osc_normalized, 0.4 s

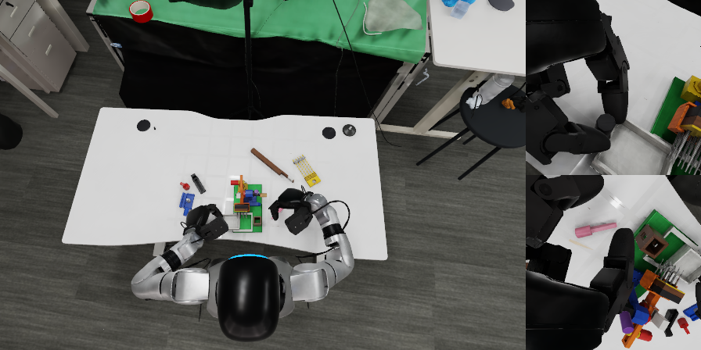R 208 -103 92, -47 17 -87, 41 91 -4, 38, tips 3 62 135, 1 109 130, -42 45 65. L 221 126 46, 0 -49 -87, -100 -1 1, 15, tips 16 -74 124, 14 -95 129, -36 -43 61. Camera -3 -33 1091, 36 0 -93, -2 -100 0

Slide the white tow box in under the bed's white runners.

[0.000, 0.000, 0.000, 0.000, 0.000, 0.000, 0.11, 0.000, 0.000, 0.000, 0.000, 0.000, 0.000, 0.000, 0.000, 0.000, -0.003, -0.061, -0.003, 0.000, 0.003, 0.021, 1.00, 0.000, 0.000, 0.000, 0.000, 0.000, 0.000, 0.000, 0.000, 0.000]
